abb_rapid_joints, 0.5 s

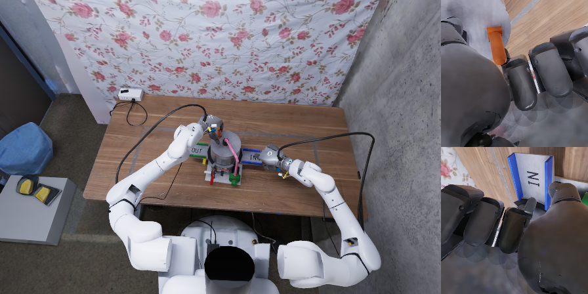R joints -60 -62 1 -122 -45 31 27, 485 -176 169, 36 -7 -93, -75 -61 -24, 25, tips -58 -146 228, -55 -179 230, -21 -142 134, -1 -145 130, 17 -145 120. L joints 15 41 45 -117 38 29 -50, 583 46 223, -1 1 -100, 100 -9 -1, 58, tips -83 134 217, -84 206 217, -35 150 115, -15 151 116, 7 157 113. Camera -93 26 1264, 51 0 -86, 5 -100 2
T_ROB_R: MoveAbsJ [-60.5,-61.8,0.7,-122.1,-45.3,31.2,26.8], vmax, fine, tool0;
T_ROB_R: g_MoveTo 24.8;
T_ROB_R: Set_thumb [-57.6,-146.1,228.1];
T_ROB_R: Set_index [-55.5,-178.9,229.8];
T_ROB_R: Set_middle [-20.6,-141.8,133.6];
T_ROB_R: Set_ring [-0.8,-144.8,130.1];
T_ROB_R: Set_little [17.3,-145.5,119.6];
T_ROB_L: MoveAbsJ [14.8,41.2,45.3,-117.5,37.8,28.8,-49.8], vmax, fine, tool0;
T_ROB_L: g_MoveTo 58.5;
T_ROB_L: Set_thumb [-83.5,133.8,216.9];
T_ROB_L: Set_index [-83.5,205.6,216.5];
T_ROB_L: Set_middle [-35.4,149.6,114.9];
T_ROB_L: Set_ring [-15.4,151.2,115.5];
T_ROB_L: Set_little [7.4,157.2,113.1];

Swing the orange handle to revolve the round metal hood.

T_ROB_R: g_MoveTo 27.6;
T_ROB_R: Set_thumb [-57.2,-146.8,227.9];
T_ROB_R: Set_ring [-0.9,-144.9,130.0];
T_ROB_L: MoveAbsJ [17.6,44.6,43.3,-121.9,37.0,29.5,-50.0], vmax, fine, tool0;
T_ROB_L: g_MoveTo 59.8;
T_ROB_L: Set_thumb [-83.6,133.9,216.9];
T_ROB_L: Set_index [-83.2,204.9,216.6];
